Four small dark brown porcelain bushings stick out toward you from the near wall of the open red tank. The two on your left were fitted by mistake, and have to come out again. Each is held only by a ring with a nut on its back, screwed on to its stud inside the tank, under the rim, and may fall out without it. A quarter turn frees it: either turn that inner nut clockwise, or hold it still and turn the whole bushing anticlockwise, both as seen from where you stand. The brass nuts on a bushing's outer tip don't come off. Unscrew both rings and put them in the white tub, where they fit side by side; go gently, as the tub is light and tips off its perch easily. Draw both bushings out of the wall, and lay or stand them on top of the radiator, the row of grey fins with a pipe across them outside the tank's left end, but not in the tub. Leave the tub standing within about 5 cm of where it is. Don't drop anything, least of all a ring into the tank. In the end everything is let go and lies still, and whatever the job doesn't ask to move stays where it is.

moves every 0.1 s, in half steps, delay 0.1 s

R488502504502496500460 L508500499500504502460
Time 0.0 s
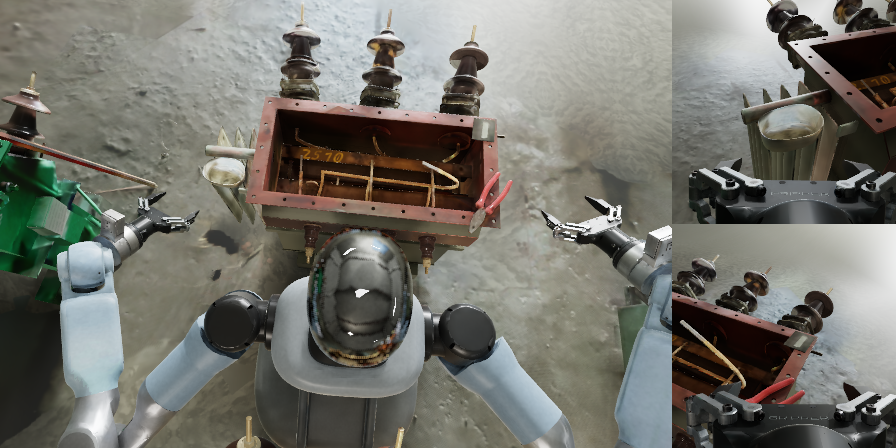C573 R625707331476559577595498531104e613680188 L403751345537561570589500454104e394711204

R477504507504492501460 L514502498500510502460
R471508508504488501460 L520502497500512502467e488456502
R471508508504488501460 L518504498501510504486e488448502
R471508508506490501469 L515508494499510504500
R471508508506490501481 L520504495501512504500
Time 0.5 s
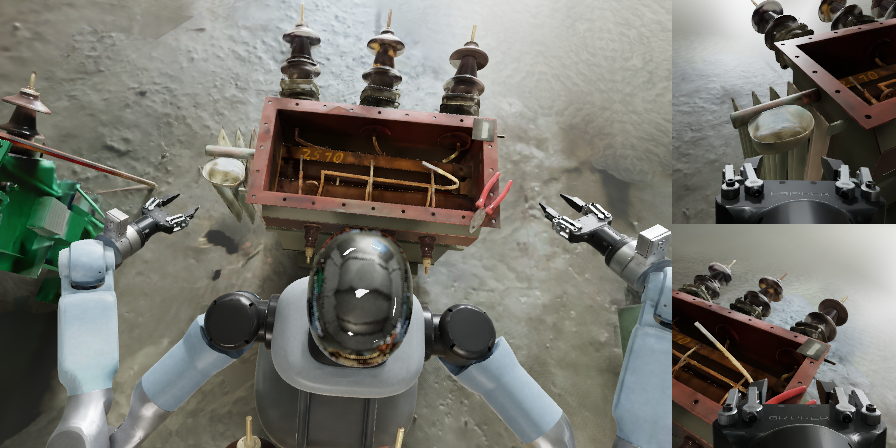C573 R619708333470556577592497538046e614682189 L406751344541561568585502447063e393706204

R480506505502492502493 L512502498500508502500
R480506505502492502500 L512502498500508502500e493470505
R479506507504492501500 L516502498500510502500e491466505
R473508508504490501500 L515506494501510504500
R471506508504488501500e515524510 L518504496501512504500
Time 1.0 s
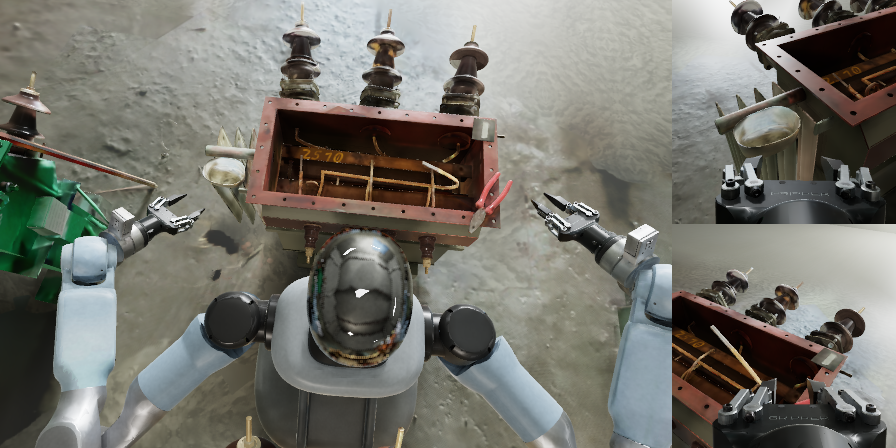C573 R613710334463552577589497545033e616684190 L410752344545561565580504440063e391701206

R471506508504488501500e515526510 L520504495500512502500
R471506508506488501500 L520502497500512502500
R480504505504494501500 L510504499500506502500
R480504505502494502500 L510504499500506502500
R477504507504490501500 L516504496501510504500
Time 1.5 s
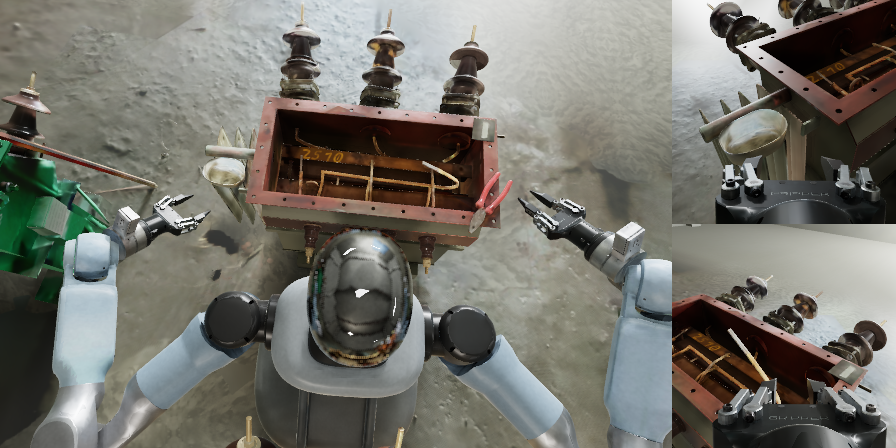C573 R607711336456549575585496552033e619688192 L414752343549562561575506434063e389700207

R471506508504488501500 L520504495501512504500e489486512
R473508508504490501500 L520502495501512504500
R471508508504488499500e516522512 L520502495501512504500
R471508508504488499500e516524514 L522502497501514504500
R480502505504494501500 L514502498500508502500
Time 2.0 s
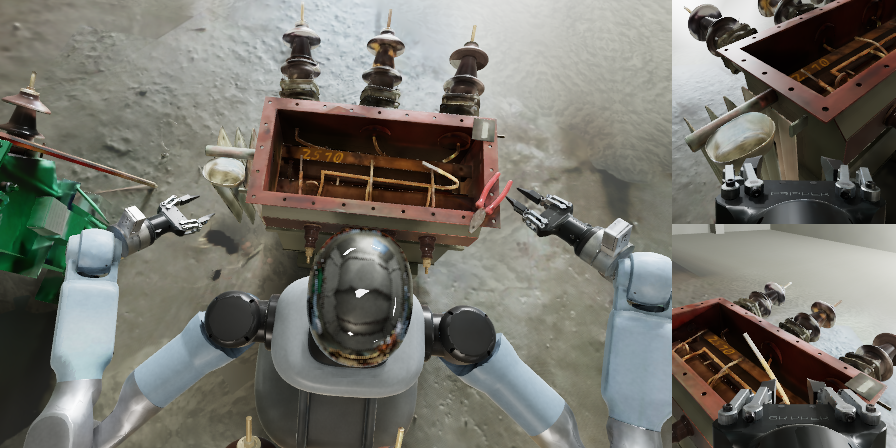C573 R600713338448546572580494560033e622690195 L418753342553563557568509427063e388698209

R482504502502494502500 L512502498500508502500
R476504505504490499500 L514504496500510502500
R471506508504488499500 L518504496501512504500
R471508508504488501500 L518504496501512504500
R471508508504488501500 L520502495501512504500
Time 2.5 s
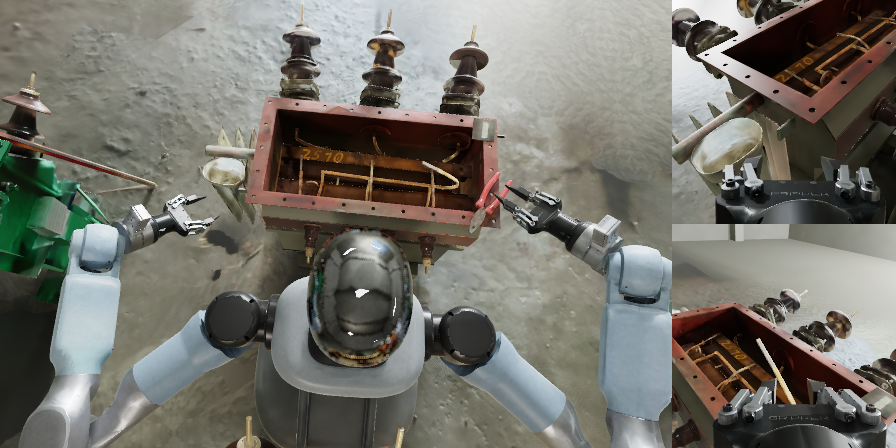C573 R594714339442543569574493566033e625692198 L422753341556564553561511421063e386697212

R473506508504490499500 L520502495501512504500
R473506506504490499500 L520502495501512504500
R471506506504488499500 L520502495501512504500
R473508508504488499500 L520502495503514504500
R473506508504488499500 L520502495503514504500
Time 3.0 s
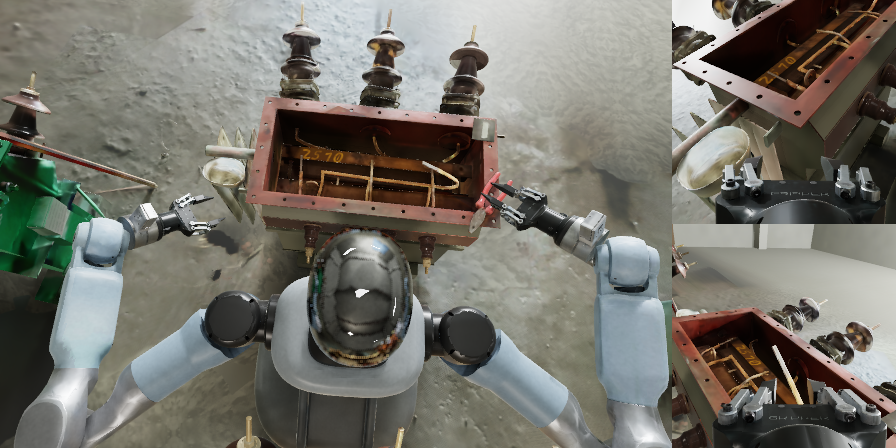C573 R587715341436541565567490573033e629692202 L426754340559565547552514416063e384697214

R475508507502488500500 L519504493501512504500
R475506507502488500500 L517504494501512504500
R475506507504490499500 L520502495501512504500
R474508505504490499500 L520502495501512504500
R473508506504488499500 L519502493501514504500
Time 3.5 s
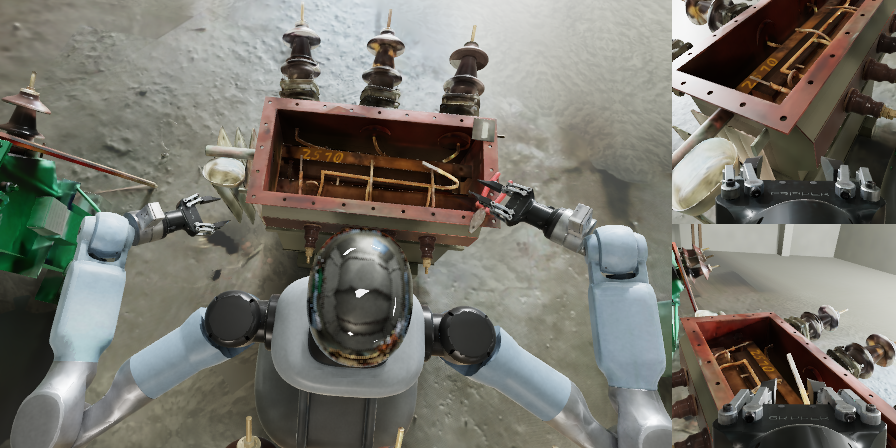C573 R580717343429539559559488579033e633692208 L430754339561567542543517411063e382697217

R471506508504488499500 L519502493501514504500
R475508507504488497500 L520502495501512504500
R477508507502490498500 L518502496501512504500
R477506507502490500500 L517502494503512506500
R475506507504488497500 L517502494503512506500
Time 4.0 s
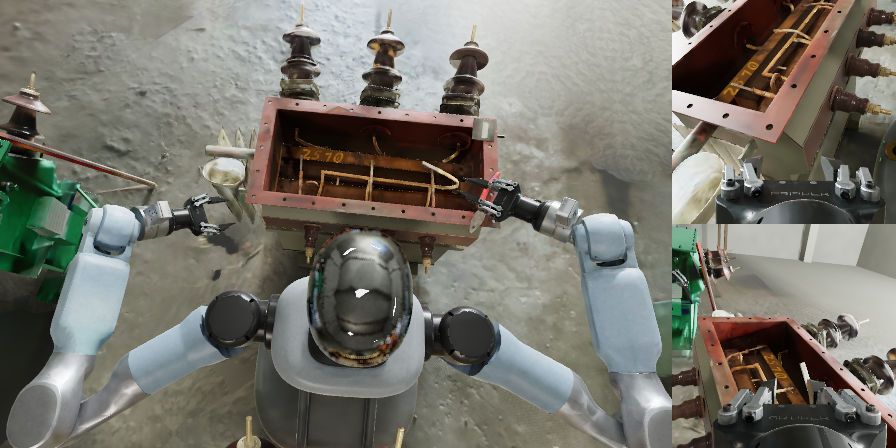C573 R573718344424538552551485585033e637693215 L434755338563569536532519407063e380696221

R475510507504488497500 L521502493501514504500
R474508505504488497500 L521502493501514504500
R474510505502488498500 L517502494501514506500
R477508507502490498500 L515502494501512504500
R479510507502490498500 L518502496503512504500
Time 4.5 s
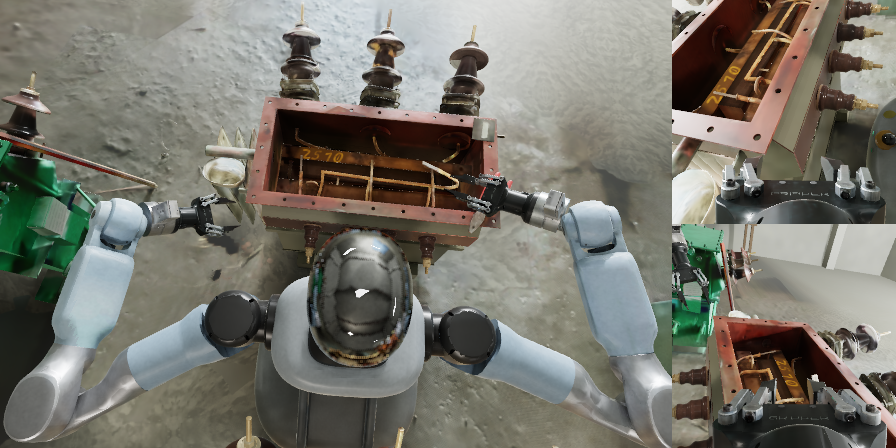C573 R566720346419538545541481589033e641693223 L438755337564571530521521405063e378696225

R477510507502488498500 L517504494501512506500
R474510505502488498500 L521504493501514506500
R474510505504488497500 L519502493501514506500
R474510505504488497500 L519502491501514506500
R479510507502490498500 L515502494503512504500
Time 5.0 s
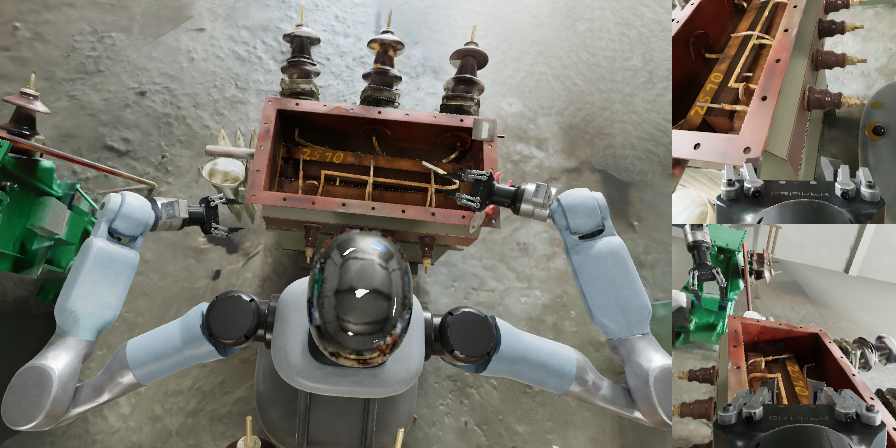C573 R559721347416539538531477592033e644693232 L442756336563574524510523403063e376696229

R479510507501490496500 L517502494503512504500
R476510505501488496500 L517504494501512506500
R474508505503488496500 L519502493501514506500
R475508507503488496500 L517502494501514506500
R475508507504488497500 L517502494503514506500
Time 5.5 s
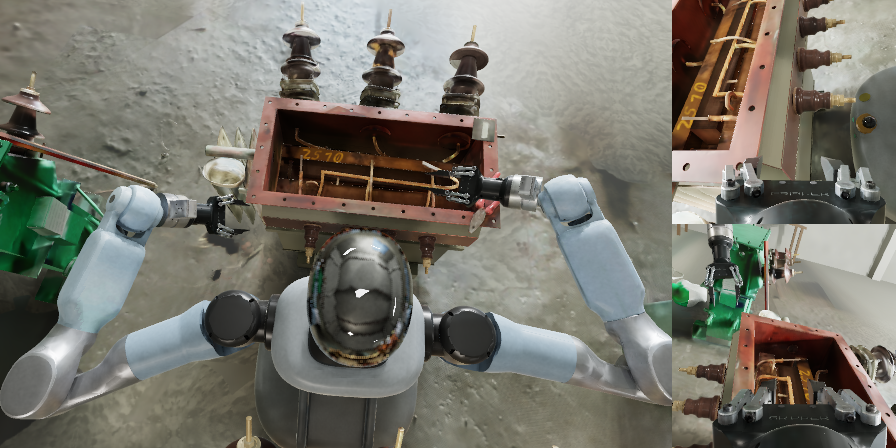C573 R553724349414541530521475595033e646694241 L446756335562576518499524403063e374696234

R483506506504490497500 L515502494503510504500
R483510506501490496500 L515502492501510504500
R477510507501488496500 L517504492501514506500
R475508507503488496500 L519504493503514506500
R477508507503488496500 L519502493503514506500
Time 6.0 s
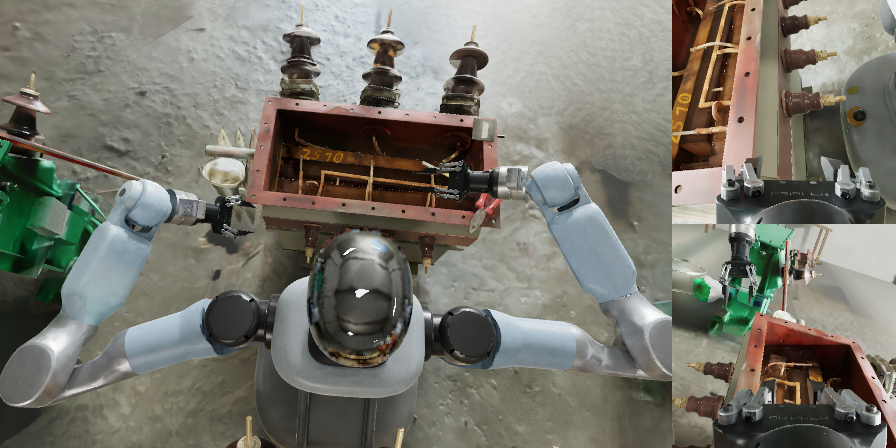C573 R546726350412543522510472595033e648694251 L449757333560579514488526404063e372696238

R475508507503488496500 L517502492503514508500e493490525
R483506506504492497500 L513502494501510506500e495488521
R483506506503490496500 L513504494501510504500
R479508509503488496500 L516504496503514506500
R473508510503486496500 L517504494503516508500
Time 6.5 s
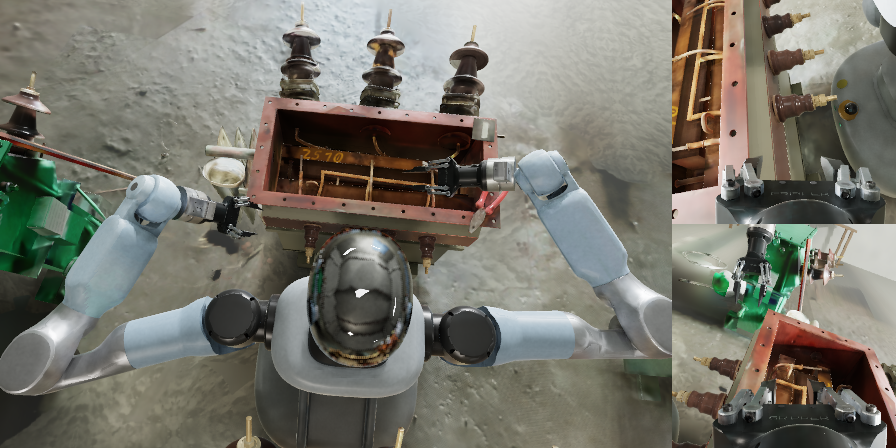C573 R541728351412545514499469595033e648695260 L453757332557582509477527406063e371695243

R477508509505488495500 L519504493503514506500
R477508509505488495500 L519504493503514506500
R487504506503492496500 L511502494501510504500
R485504506503492496500 L511502494501510506500
R481508509503490496500 L514504496503512508500
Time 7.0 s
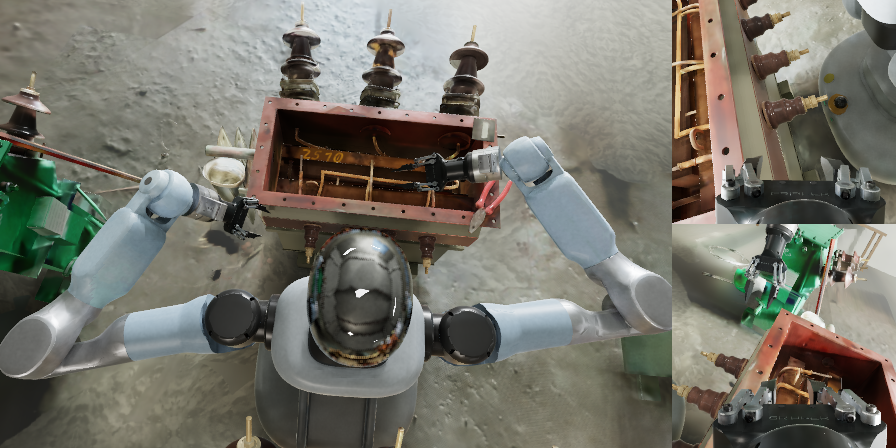C573 R535731352413549506488467594033e647695271 L456758331553584505466527410063e369695250

R473508508503486494500 L520504495503514508500
R477510509505486493500 L519504493503514506500
R477508509505488495500 L517502494503514506500
R477510509505488493500 L516504496503516508500
R477512509505488493500 L518504498505516507500
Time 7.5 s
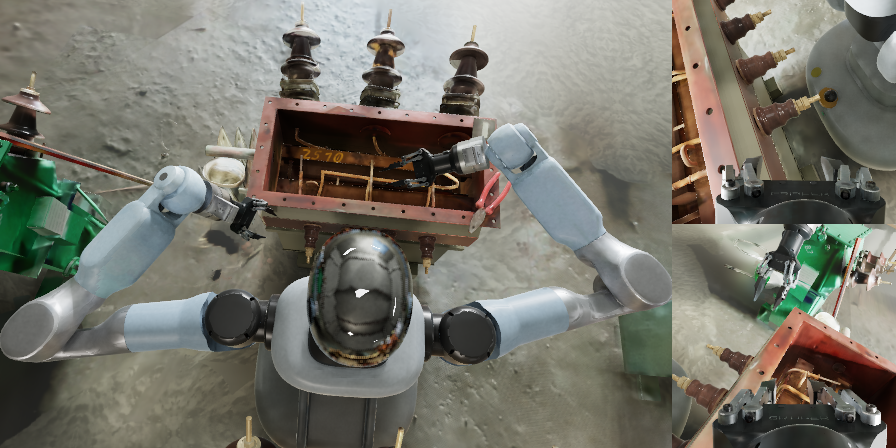C573 R529733353415553498476465590033e644696282 L460759330548587501454526415063e368695257

R477512509503486494500 L518504498505514507500
R479514509503486494500 L518504496503514508500
R479512509505488495500 L516504496503514508500
R479512509505490493500 L516504498505514507500
R479514509503488494500 L516506498505514507500
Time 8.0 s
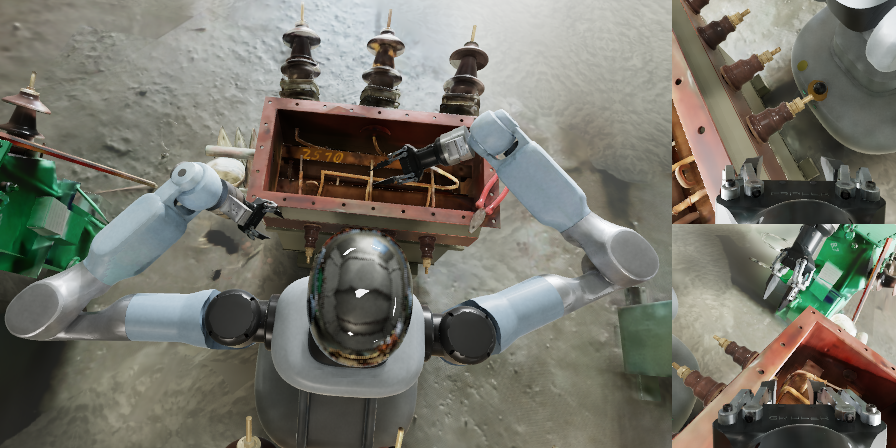C573 R523737355419558490463463585033e640696293 L464761329542591498442525422063e368696267

R477514507503486494500 L518506498503516508500
R479518511505486493500 L516506498503516508500
R483512508505488493500 L514504500505512505500
R483514508503490494500 L514504500505512505500
R481516509505488493500 L516506500505514507500
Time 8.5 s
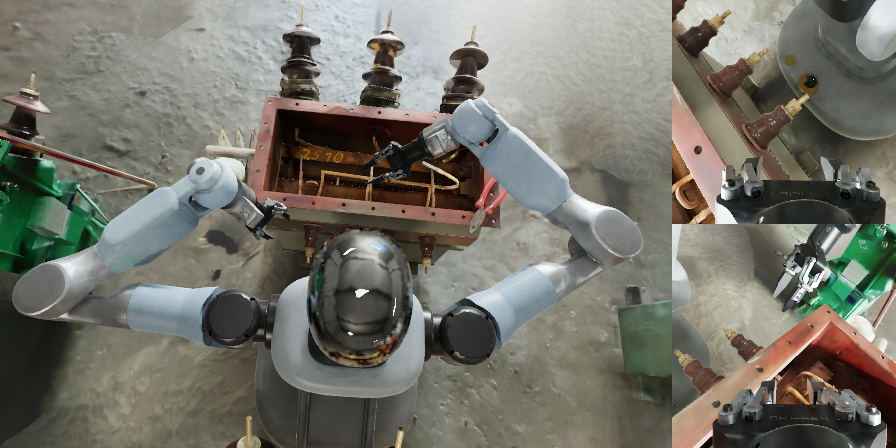C573 R517740356424562483452462579033e635695303 L467763329536593496432524431063e369696276

R479518509505486493500e473482540 L516506498505516509500
R479516509505486493500e471480540 L516506498505516507500
R485512508503490494500 L514506498503512506500
R487514508503490494500 L512508498503512508500
R485518508505488493500 L514508498505516507500
